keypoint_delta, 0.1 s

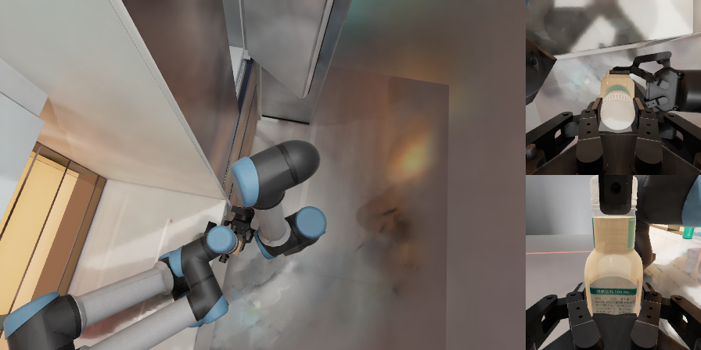R -118 1222 68, -31 15 -94, -95 0 31, 54. L -119 1120 66, 0 100 0, 32 0 95, 37. Camera 2083, 0 96 29, 100 0 0

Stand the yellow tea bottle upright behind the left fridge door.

R500500500462500512538500488 L500500500513500538487500462
